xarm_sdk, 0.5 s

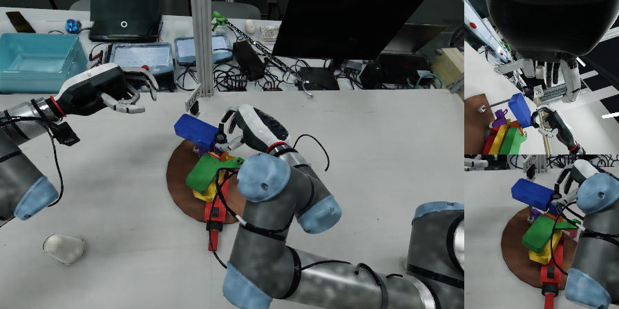R 596 -62 259, 18 85 -50, 98 -21 0, 74, tips -28 93 199, -28 180 198, -52 159 185, -19 106 114, -62 116 85. L 631 133 366, -32 -87 37, -93 37 7, 59, tips -66 -93 182, -64 -171 185, -84 -159 173, -37 -102 119, -79 -117 77. Camera 186 -29 844, 50 -7 -86, -6 -100 5
right.set_servo_cartesian([596.2, -61.7, 258.9, 179.8, -60.3, 78.2])
right.set_gripper_position(596)
right.move_thumb(-28.4, 93.0, 198.6)
right.move_index(-27.6, 180.5, 197.8)
right.move_middle(-51.5, 159.3, 185.0)
right.move_ring(-18.6, 106.0, 114.0)
right.move_little(-62.2, 116.1, 84.8)
left.set_servo_cartesian([631.4, 132.9, 366.0, 10.7, -67.7, 58.5])
left.set_gripper_position(478)
left.move_thumb(-66.0, -93.0, 181.7)
left.move_index(-64.1, -170.7, 184.9)
left.move_middle(-83.7, -159.0, 172.9)
left.move_ring(-37.1, -101.9, 119.2)
left.move_little(-79.5, -117.0, 76.9)

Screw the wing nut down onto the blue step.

right.set_servo_cartesian([594.5, -62.9, 254.7, 180.1, -60.1, 77.8])
right.set_gripper_position(547)
right.move_thumb(-28.5, 93.4, 198.5)
right.move_middle(-51.5, 159.2, 184.9)
right.move_ring(-18.5, 106.1, 113.8)
left.set_servo_cartesian([631.4, 133.0, 366.1, 10.7, -67.7, 58.3])
left.set_gripper_position(489)
left.move_thumb(-66.1, -93.7, 181.4)
left.move_index(-64.2, -169.8, 184.6)
left.move_ring(-36.8, -102.0, 118.9)
